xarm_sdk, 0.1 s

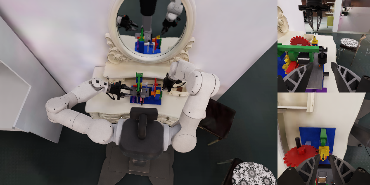R 407 -140 191, -1 25 -97, -100 -2 0, 22. L 357 96 182, 2 -93 -37, -100 -3 2, 37. Camera -199 12 1242, 47 2 -88, 6 -100 1
right.set_servo_cartesian([407.2, -139.9, 191.2, 179.8, 14.7, -88.8])
right.set_gripper_position(222)
left.set_servo_cartesian([357.0, 96.1, 181.8, 176.3, -68.5, -85.1])
left.set_gripper_position(380)

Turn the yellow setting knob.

right.set_servo_cartesian([407.5, -138.2, 188.2, 179.9, 15.0, -89.5])
right.set_gripper_position(224)
left.set_servo_cartesian([356.8, 95.8, 181.9, 176.4, -68.5, -85.2])
left.set_gripper_position(381)
